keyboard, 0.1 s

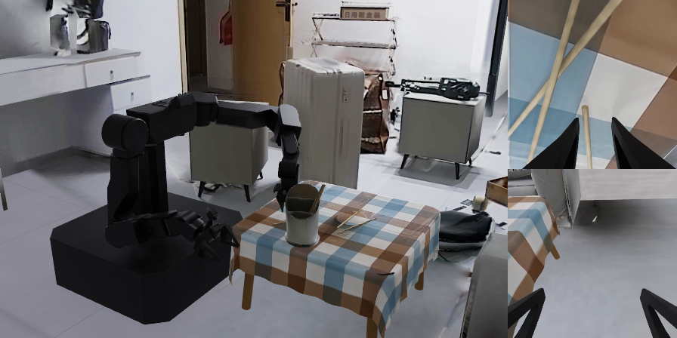R -85 805 1453, 78 36 -51, -55 3 -83, 99. L 128 828 1818, -2 100 1, -97 -2 25, 32. Base. Camera 845, 0 34 94, 100 0 0

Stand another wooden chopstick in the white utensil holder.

L> d1
